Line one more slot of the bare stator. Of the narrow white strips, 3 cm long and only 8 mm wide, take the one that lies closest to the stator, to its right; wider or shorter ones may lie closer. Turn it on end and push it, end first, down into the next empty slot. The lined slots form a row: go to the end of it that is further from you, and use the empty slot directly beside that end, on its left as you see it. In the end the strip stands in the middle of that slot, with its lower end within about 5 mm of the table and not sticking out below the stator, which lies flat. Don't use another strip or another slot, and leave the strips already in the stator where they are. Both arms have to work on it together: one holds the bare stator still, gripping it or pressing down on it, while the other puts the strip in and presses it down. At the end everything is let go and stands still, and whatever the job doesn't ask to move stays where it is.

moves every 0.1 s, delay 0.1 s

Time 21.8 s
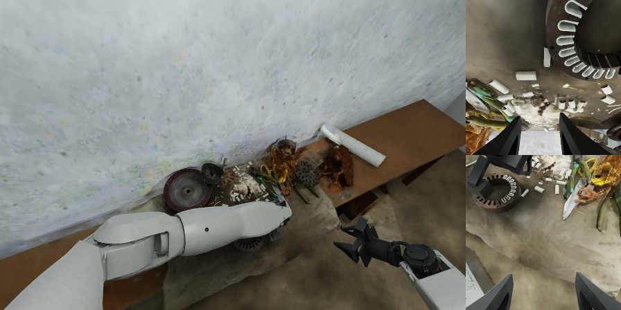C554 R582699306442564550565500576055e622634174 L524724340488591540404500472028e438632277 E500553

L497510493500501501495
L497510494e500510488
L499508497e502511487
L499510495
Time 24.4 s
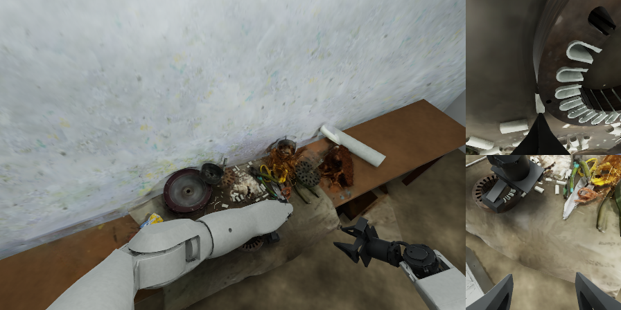C554 R582699306442564550565500576055e622634174 L522741340477594525405484474000e455636274 E500553

L500505498
L500504499
L499503500
hold
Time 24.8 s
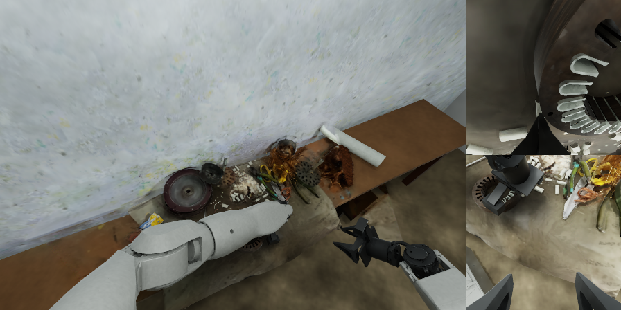C554 R582699306442564550565500576055e622634174 L522742339477594525405484474000e456636273 E500553

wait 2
L500501500
L500502499
L500503499
L500503499
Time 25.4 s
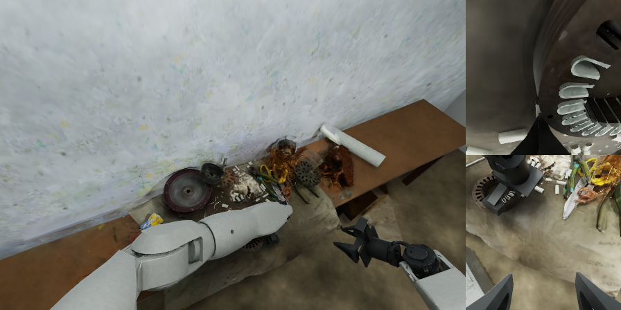C554 R582699306442564550565500576055e622634174 L522743339477594525405484474000e457637273 E500553

L500503500
L500503500
L500500500
hold
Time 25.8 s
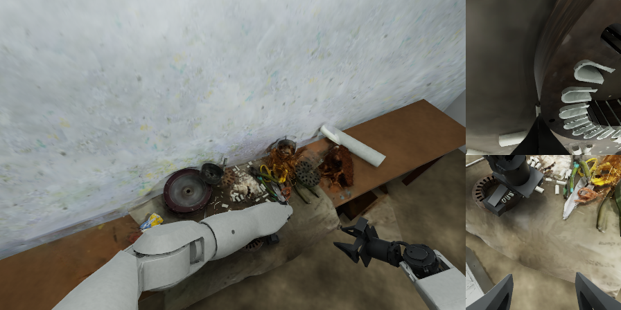C554 R582699306442564550565500576055e622634174 L522743339477594525405483474000e457637273 E500553

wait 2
L503501501
L506501501
L508501501
L511500502
L513500502
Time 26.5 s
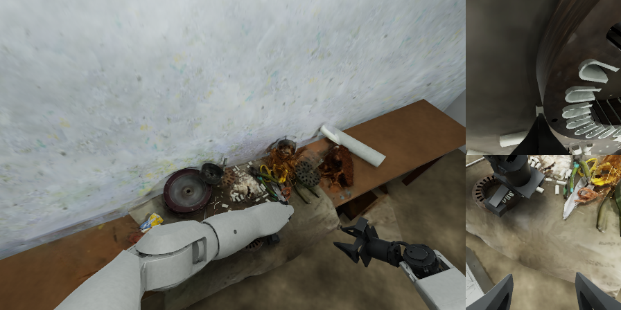C554 R582699306442564550565500576055e622634174 L523743340475594525405482474000e459637273 E500553

L514500501
L512500499
L509500498
L506501500
